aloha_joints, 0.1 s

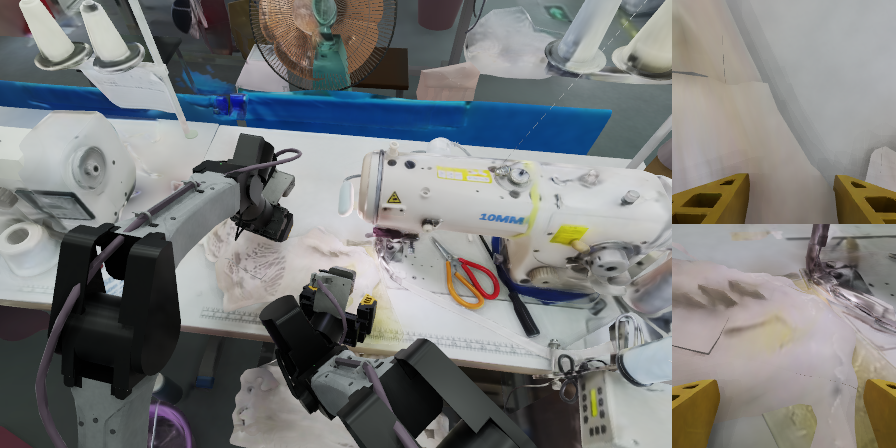R joints 47 126 61 21 54 31, 409 16 24, 88 -23 -41, -21 -97 10, 73. L joints -5 133 107 -42 2 10, 535 184 39, 37 -5 -93, -25 -97 -5, 42. Camera 94 -8 670, 59 7 -80, 13 -99 0
[-0.083, 2.329, 1.863, -0.725, 0.030, 0.176, 0.45, 0.820, 2.198, 1.066, 0.367, 0.939, 0.548, 0.78]

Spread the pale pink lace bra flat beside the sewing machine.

[-0.105, 2.282, 1.855, -0.709, 0.075, 0.165, 0.45, 0.820, 2.198, 1.066, 0.367, 0.939, 0.548, 0.79]
